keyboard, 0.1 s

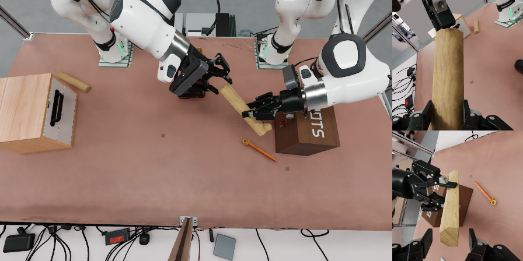R 89 494 325, 75 65 -15, -67 72 -20, 57. L 175 550 263, -86 52 0, 29 49 82, 46. Camera 936, 0 95 32, 100 0 0

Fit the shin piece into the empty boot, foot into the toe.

R> d2 f2 L> x41
